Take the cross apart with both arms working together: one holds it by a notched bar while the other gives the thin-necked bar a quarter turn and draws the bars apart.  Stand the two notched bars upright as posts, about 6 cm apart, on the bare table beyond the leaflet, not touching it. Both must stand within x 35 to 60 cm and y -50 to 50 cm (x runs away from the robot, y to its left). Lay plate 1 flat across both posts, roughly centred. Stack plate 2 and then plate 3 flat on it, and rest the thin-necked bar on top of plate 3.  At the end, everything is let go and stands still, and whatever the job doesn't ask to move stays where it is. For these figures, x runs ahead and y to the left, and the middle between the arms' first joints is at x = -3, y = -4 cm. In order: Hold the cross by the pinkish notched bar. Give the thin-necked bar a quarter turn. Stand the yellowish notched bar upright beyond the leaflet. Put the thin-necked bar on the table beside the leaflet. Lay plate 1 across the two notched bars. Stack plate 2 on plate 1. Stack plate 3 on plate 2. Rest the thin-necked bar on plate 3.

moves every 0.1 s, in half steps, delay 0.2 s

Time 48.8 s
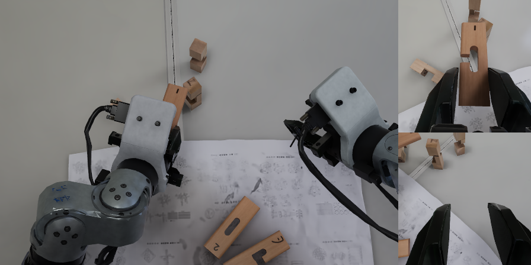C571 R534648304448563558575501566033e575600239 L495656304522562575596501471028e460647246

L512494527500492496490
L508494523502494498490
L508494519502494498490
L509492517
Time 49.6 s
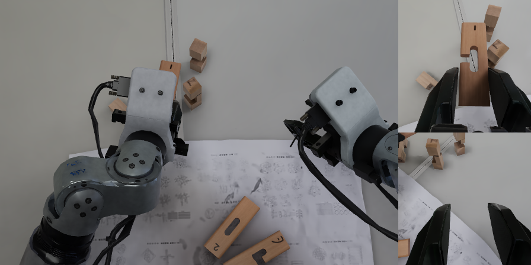C571 R534648304448563558575501566033e575600239 L494656312513562577598501483028e461645251

L509490509
L510490503
L510490503
L510490503
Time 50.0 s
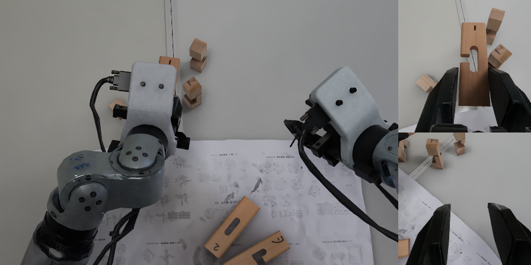C571 R534648304448563558575501566033e575600239 L493656314511563577599501485028e461644252

L510490503
L508492501
L504496500
hold
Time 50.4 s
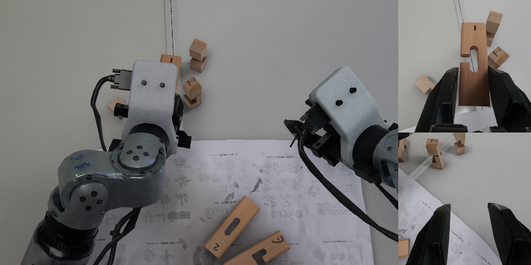C571 R534648304448563558575501566033e575600239 L494656314512562578599501485028e462644253

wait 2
L515500513
L526500528
L540506547500498502490
L544512555
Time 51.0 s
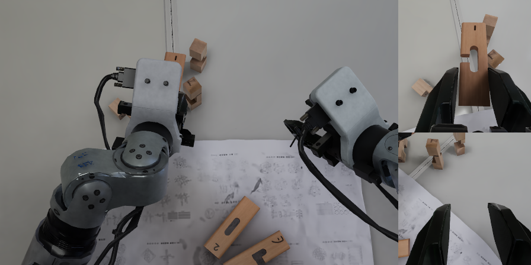C571 R534648304448563558575501566033e575600239 L496655315513561578599500483028e463643254

L529514540
L512520521498496504490
L507522512
L503516510
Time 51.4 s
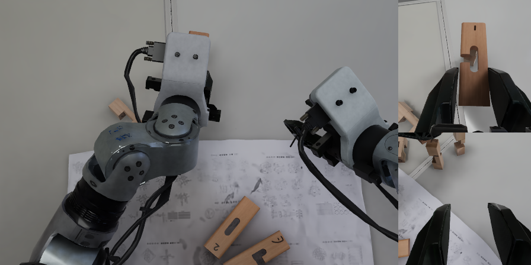C571 R534648304448563558575501566033e575600239 L503656323513561578599500484028e467639259

L500512506
L498506502
L498506502
L496506500
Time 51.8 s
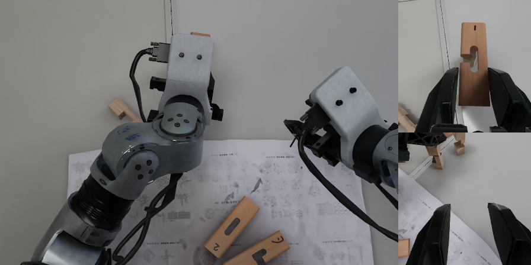C571 R534648304448563558575501566033e575600239 L504658324512561578599501485028e468639259

L496504500
L496502500500498500516
L496502500500498500516
L496502500500498500513
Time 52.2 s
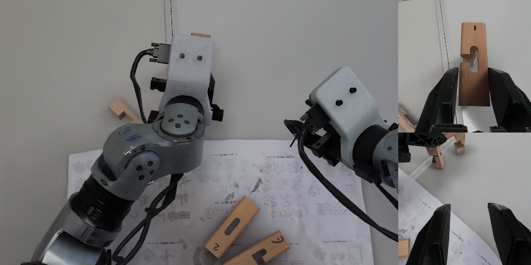C571 R534648304448563558575501566033e575600239 L504659324512561578599501485028e468639259

hold
hold
hold
hold
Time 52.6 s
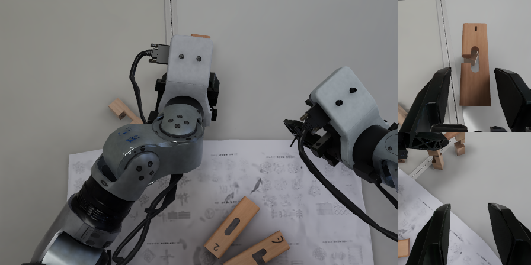C571 R534648304448563558575501566033e575600239 L504659324511562578599501485042e468639258

L499476486
L498454472
L508458445506512498500
L514476427514522497500
L519486428516524497500
L523494428514526497500
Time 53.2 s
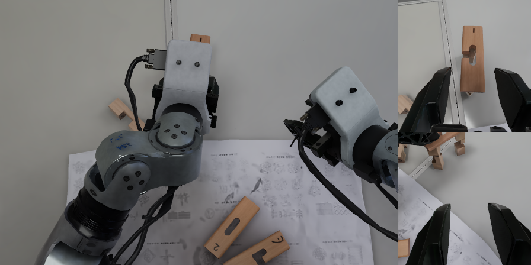C571 R534648304448563558575501566033e575600239 L504654318513560579599501484042e468641256

L524508426510526497500
L526518420506528500500e478530446
L528520420502528500500e484524449
L524524422498528504500
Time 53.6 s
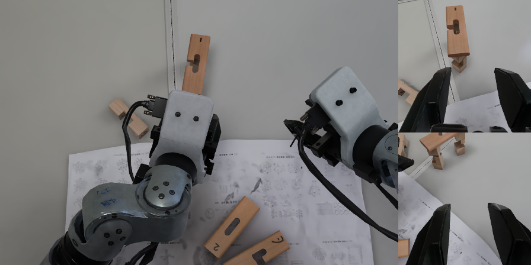C571 R534648304448563558575501566033e575600239 L506655305524554580596501470042e463647248

L522528422494528504500
L522532420492528505506
L524534418492528505506
L522532422492526505500
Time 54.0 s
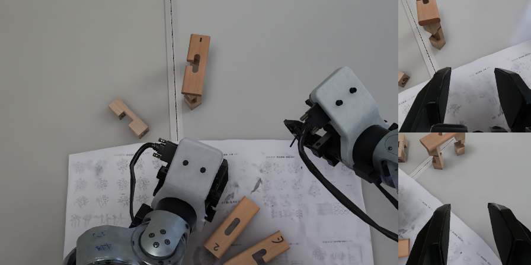C571 R534648304448563558575501566033e575600239 L509659292536556575590501456043e459650240

L516522445494518502500
L514518453494516500500
L511518457494514502500
L511518457494512502500
